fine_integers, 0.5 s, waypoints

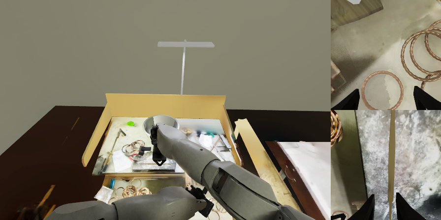R 714 95 45, 0 1 -100, 100 0 0, 26. L 557 -110 -69, 34 -27 -90, -65 -76 -2, 67. Base. Camera 152 61 760, 83 1 -56, 1 -100 0
71443,9522,4466,-22188,-22096,-118,2624,55694,-11005,-6918,27467,-10308,6379,6676,0,0,0

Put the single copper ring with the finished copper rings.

69992,7125,9461,-22308,-22012,-65,2708,53008,-11179,-1999,27394,-10242,6215,6792,0,0,-4
